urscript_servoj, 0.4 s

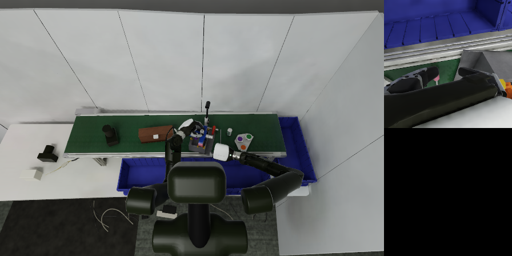R joints -27 -51 64 -9 -82 -6 -12, 358 -126 68, 43 10 -90, 9 98 15, 30, tips -5 122 172, -8 171 177, -15 118 112, -34 121 109, -54 124 107. L joints -23 -11 3 -1 56 14 -49, 459 -35 157, -16 -83 -53, 98 -19 0, 23, tips 5 132 166, 8 175 170, 20 125 109, 38 127 108, 58 129 106. Camera -161 9 1270, 51 2 -86, -1 -100 -2
servoj([-0.4748, -0.8855, 1.1205, -0.1609, -1.4352, -0.0997, -0.2070]) # right
rq_move(180) # right
set_thumb([-0.005, 0.122, 0.172]) # right
set_index([-0.008, 0.171, 0.177]) # right
set_middle([-0.015, 0.118, 0.112]) # right
set_ring([-0.034, 0.121, 0.109]) # right
set_little([-0.054, 0.124, 0.107]) # right
servoj([-0.3959, -0.1974, 0.0565, -0.0131, 0.9732, 0.2453, -0.8567]) # left
rq_move(198) # left
set_thumb([0.005, 0.132, 0.166]) # left
set_index([0.008, 0.175, 0.170]) # left
set_middle([0.020, 0.125, 0.109]) # left
set_ring([0.038, 0.127, 0.108]) # left
set_little([0.058, 0.129, 0.106]) # left

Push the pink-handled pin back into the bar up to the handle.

rq_move(170) # right
set_thumb([-0.005, 0.122, 0.171]) # right
servoj([-0.3841, -0.1960, 0.0567, 0.0284, 0.9582, 0.2067, -0.8179]) # left
rq_move(255) # left
set_thumb([0.005, 0.131, 0.166]) # left
set_index([0.008, 0.174, 0.170]) # left
